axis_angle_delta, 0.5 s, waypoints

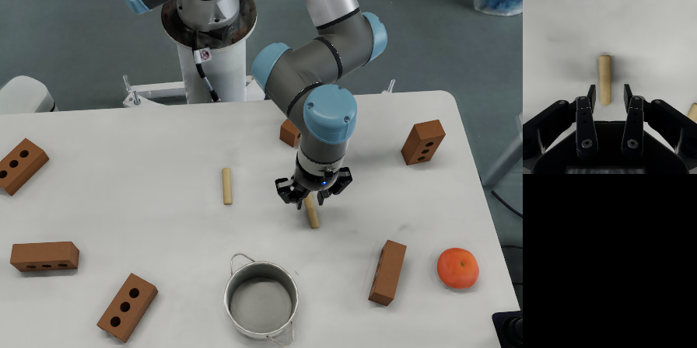R 402 414 43, 1 0 -100, 57 -82 0, 41. Camera 842 485 973, -43 -17 -88, -40 92 2

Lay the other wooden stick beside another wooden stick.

position: -0.2 0.6 -2.7; rotation: -0.48 0.45 0.75 0.2; gripper: 4.0
